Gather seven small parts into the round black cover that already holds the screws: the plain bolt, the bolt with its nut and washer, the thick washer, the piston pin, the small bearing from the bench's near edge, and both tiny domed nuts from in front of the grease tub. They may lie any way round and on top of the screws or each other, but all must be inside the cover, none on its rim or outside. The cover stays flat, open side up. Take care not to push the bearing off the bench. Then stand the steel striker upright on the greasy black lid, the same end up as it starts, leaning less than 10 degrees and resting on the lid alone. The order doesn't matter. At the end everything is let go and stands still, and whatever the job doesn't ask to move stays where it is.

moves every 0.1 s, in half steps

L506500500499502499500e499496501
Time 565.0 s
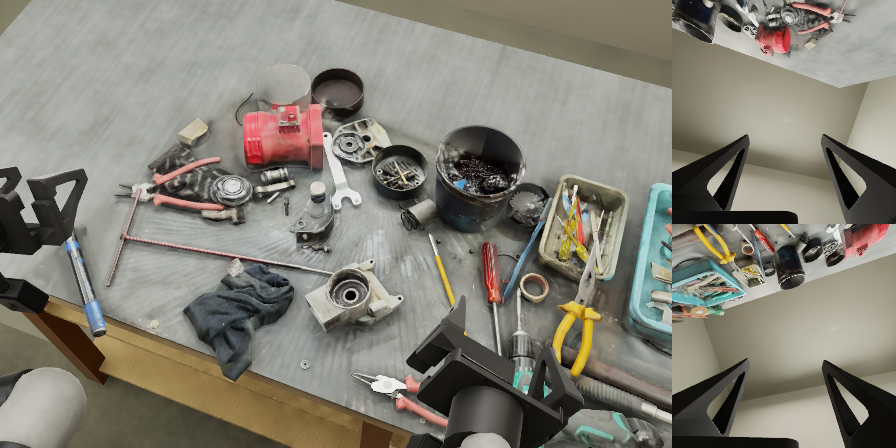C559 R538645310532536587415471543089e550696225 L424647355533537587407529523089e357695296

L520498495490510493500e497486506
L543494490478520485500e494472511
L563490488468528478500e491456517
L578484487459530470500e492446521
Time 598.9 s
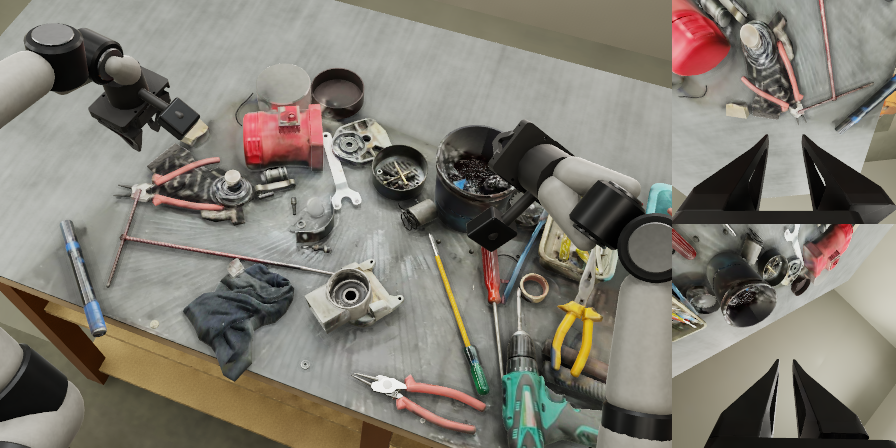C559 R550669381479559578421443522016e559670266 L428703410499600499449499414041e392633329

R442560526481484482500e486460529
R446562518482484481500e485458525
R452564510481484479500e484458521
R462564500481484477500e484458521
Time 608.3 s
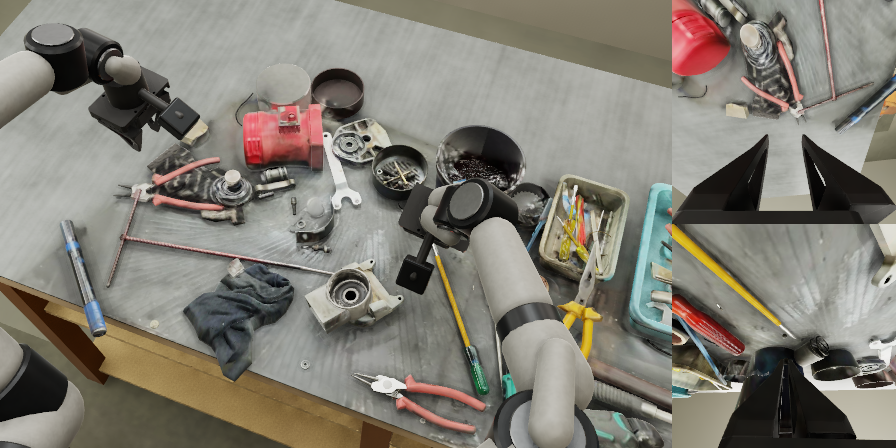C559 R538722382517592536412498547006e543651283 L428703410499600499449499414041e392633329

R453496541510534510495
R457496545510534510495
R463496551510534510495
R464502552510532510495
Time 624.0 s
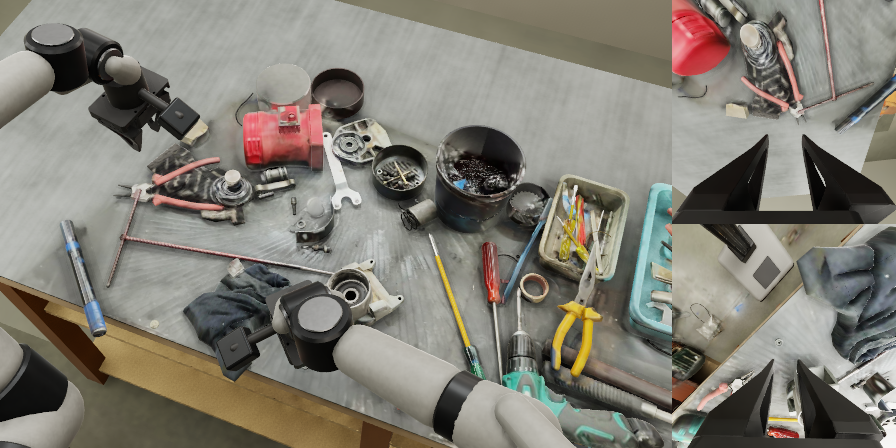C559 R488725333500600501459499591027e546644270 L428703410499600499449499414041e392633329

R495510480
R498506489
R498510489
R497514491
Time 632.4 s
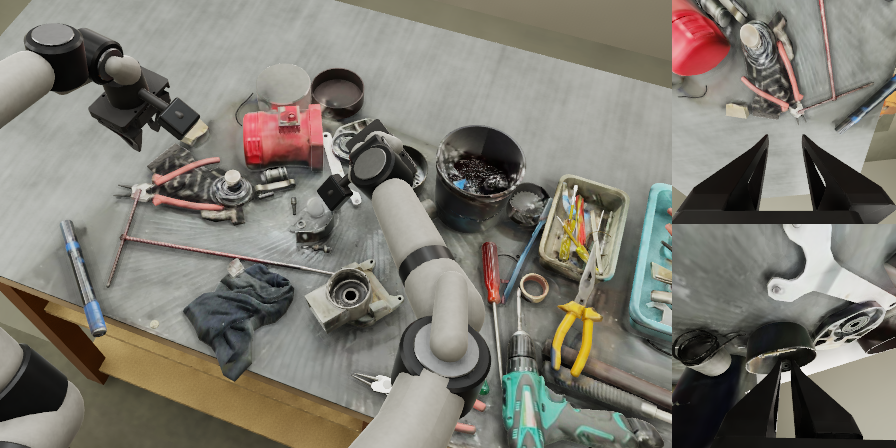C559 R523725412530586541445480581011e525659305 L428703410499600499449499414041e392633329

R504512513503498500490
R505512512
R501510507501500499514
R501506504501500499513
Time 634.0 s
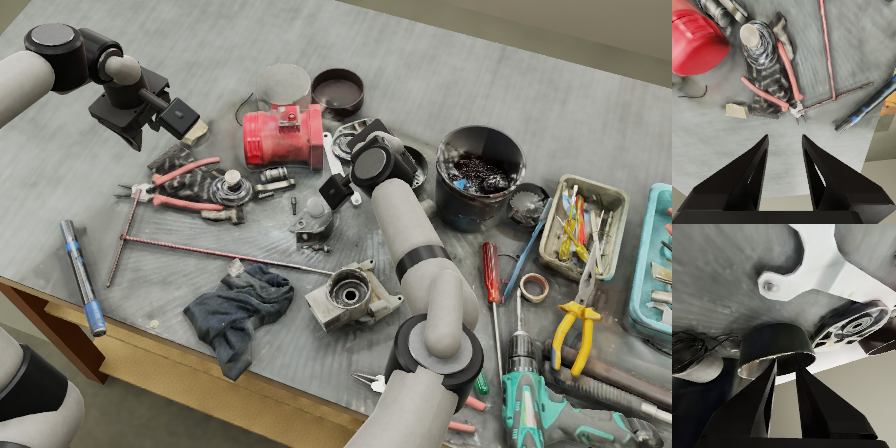C559 R524726414530585543444479580023e524660305 L428703410499600499449499414041e392633329

R479466484496486498500
R454474480492472497500
R437488476487464495500
R437492476487464495500
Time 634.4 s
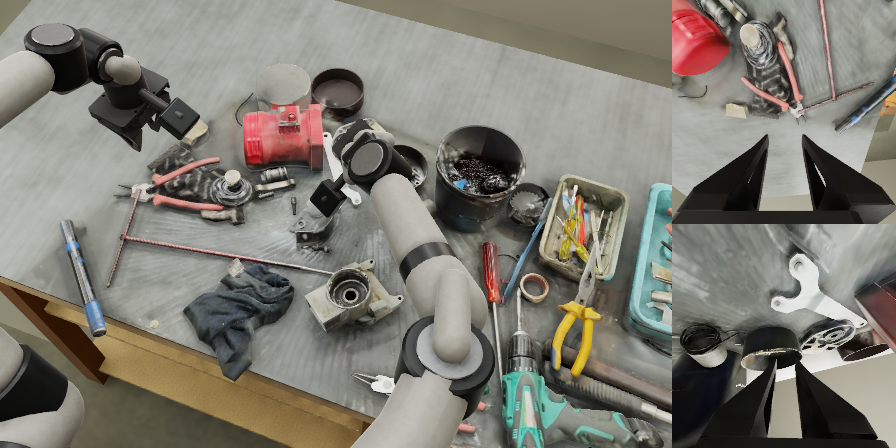C559 R516722410524587543430485570023e525657304 L428703410499600499449499414041e392633329

R431490479489462497500
R427492480489462497500
R429496479490462495500
R430496480490462495500
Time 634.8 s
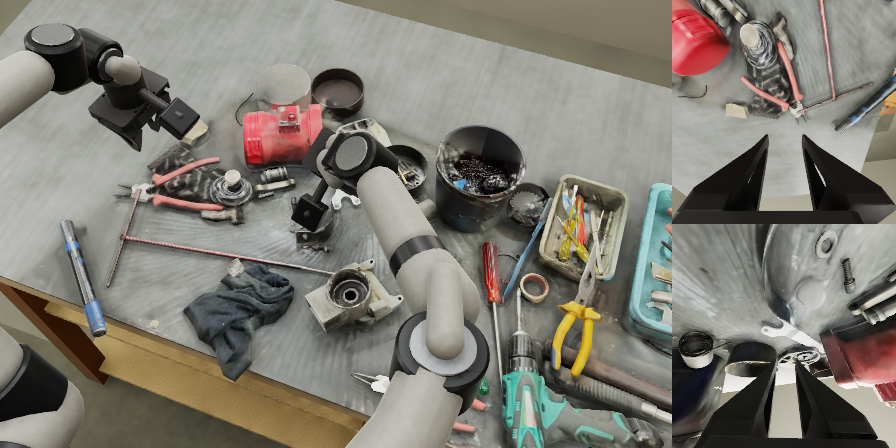C559 R503722406515590541415491551023e524655304 L428703410499600499449499414041e392633329

R434496479489462494500
R434496482490462495500
R438500484490464495500
R444500484492468497500
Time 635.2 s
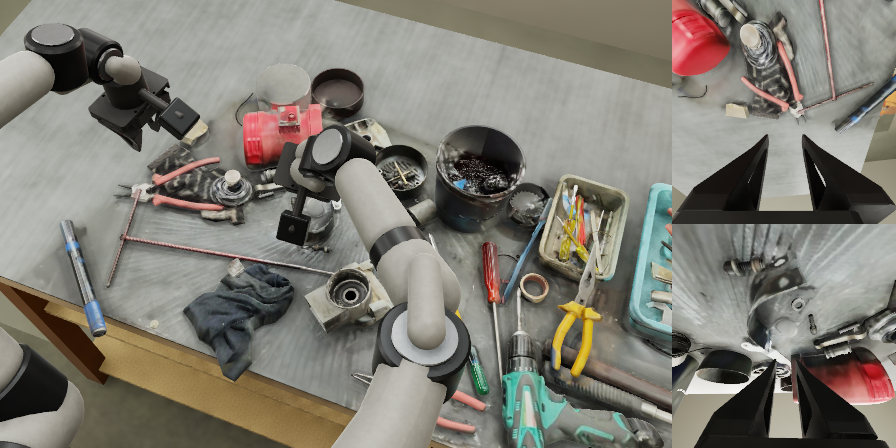C559 R491724401508593537404497528023e520654306 L428703410499600499449499414041e392633329

R462500489494478497500
R471500492496482498500
R475504491496482498500
R474506489496484498500
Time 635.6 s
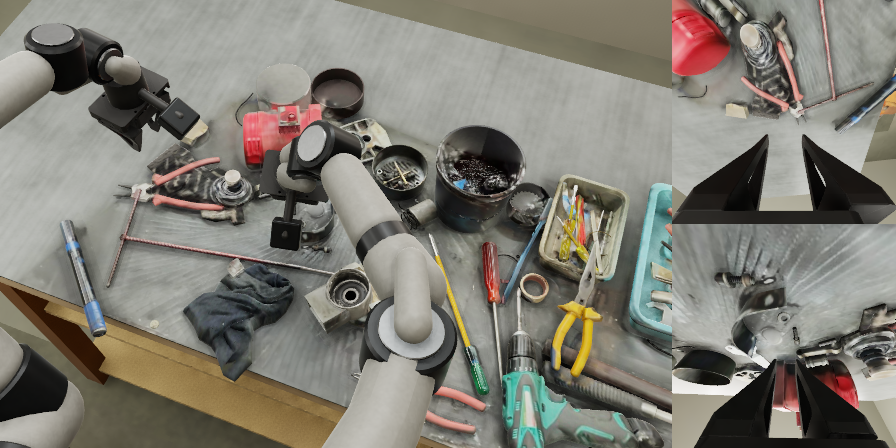C559 R485725399505594535401499516023e517655308 L428703410499600499449499414041e392633329

R475506491496486498500
R482506492496490498500
R489504494497494500500
R493506498
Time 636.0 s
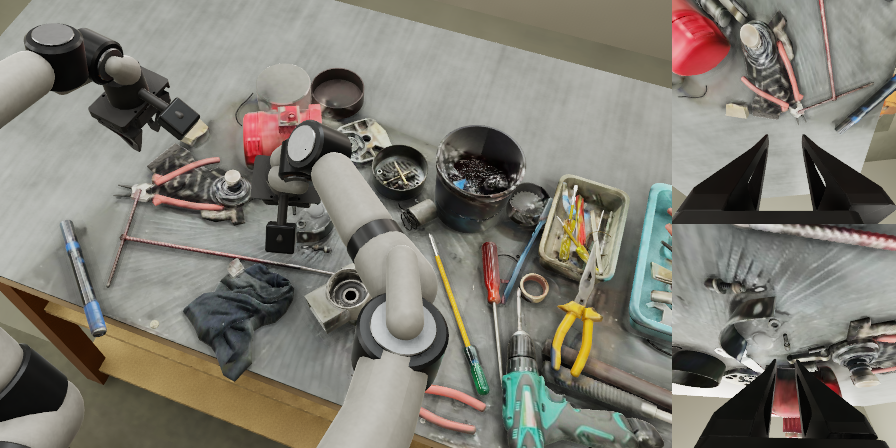C559 R482726399504594534401500510023e515655309 L428703410499600499449499414041e392633329

R497510500
R499512501
R499512501
R497508500
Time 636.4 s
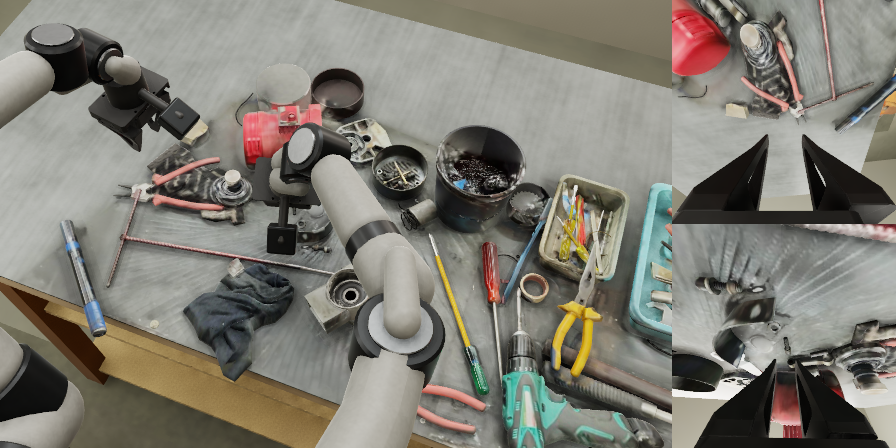C559 R482728399504594533401500510023e514657310 L428703410499600499449499414041e392633329

R497504497
hold
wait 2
R499510499499498499500
R499522501499496499500
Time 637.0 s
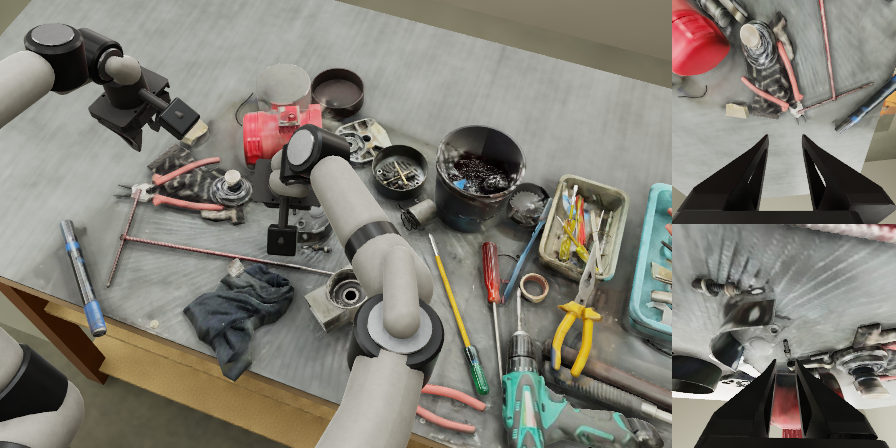C559 R482729399504594533400501510023e514657310 L428703410499600499449499414041e392633329

R497526503
R497522503
R496514501
R497510500
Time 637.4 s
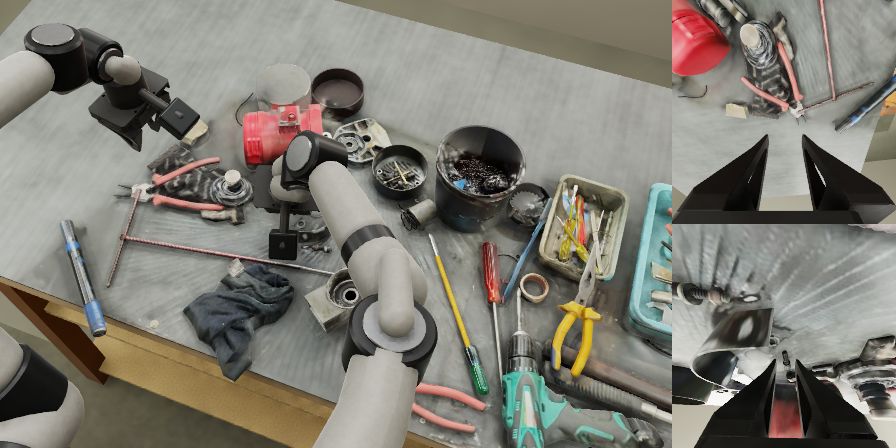C559 R482734400504594533400501508023e513660311 L428703410499600499449499414041e392633329

R500506500
R500504500
R500502500500500500477
R500502500500500500477
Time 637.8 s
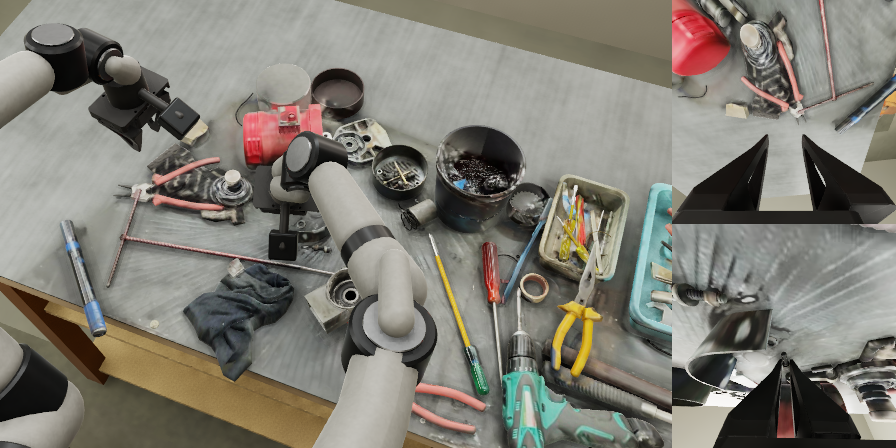C559 R482734400503594533400501508009e513660311 L428703410499600499449499414041e392633329

R500504500500500500491
R500502500500500500492
R500502500500500500492
R500502500500500500492
R501490499
R504478496
R503452492
R502430490
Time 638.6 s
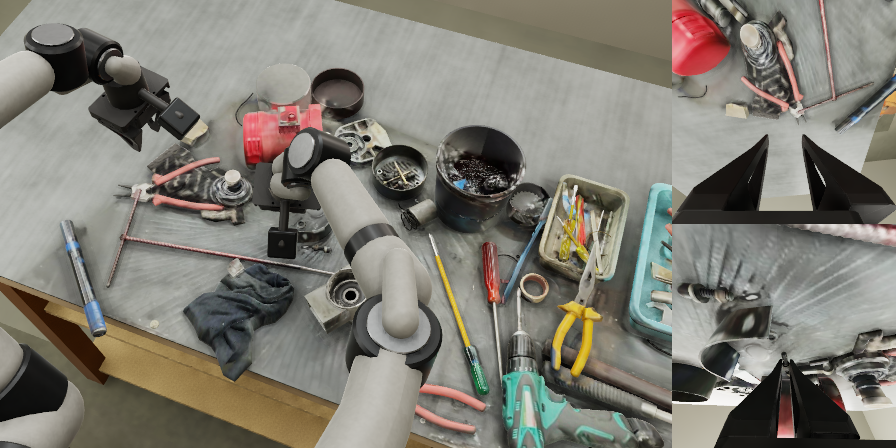C559 R482730399502594533400499508009e514658310 L428703410499600499449499414041e392633329

R500448494
R502478496
R502494496
R500494497
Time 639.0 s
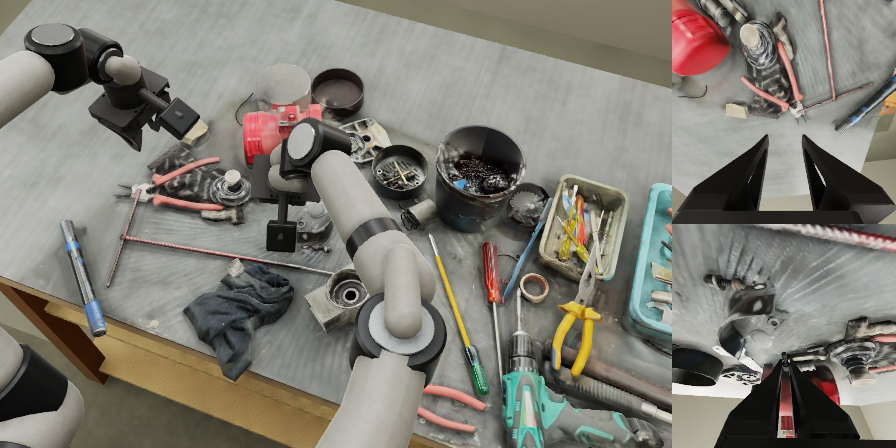C559 R482725399503594534400500508009e515655309 L428703410499600499449499414041e392633329

R500496497
R500496497
R500496497
R499496499
hold
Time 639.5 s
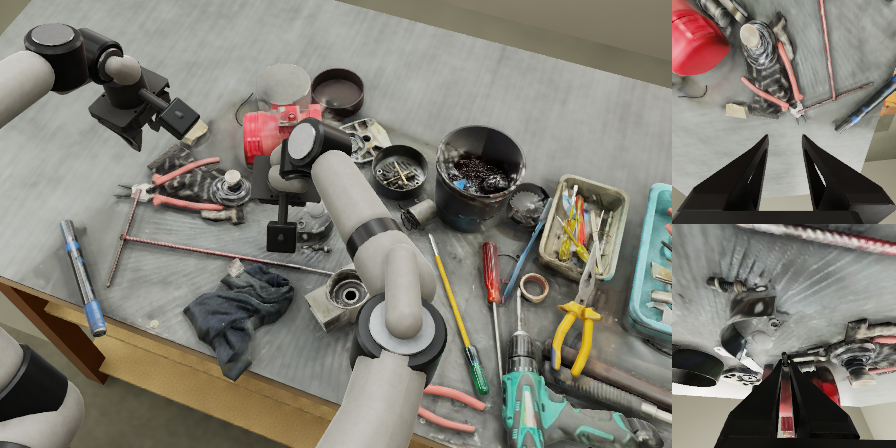C559 R482725398503594533400500508009e515655309 L428703410499600499449499414041e392633329

hold
hold
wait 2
R518494505504514502492
R538490511507528505492
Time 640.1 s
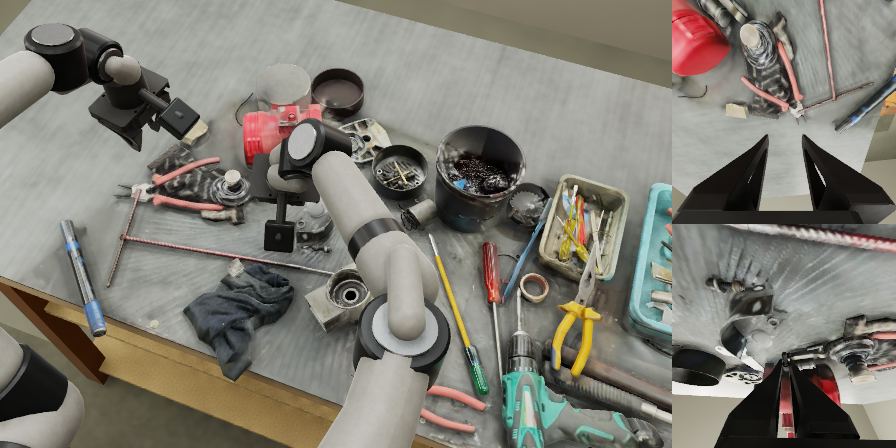C559 R483724399503594534401499513009e516655308 L428703410499600499449499414041e392633329

R555488518510536507492
R560490518510538507492
R555494515510538507492
R550496516508536506492
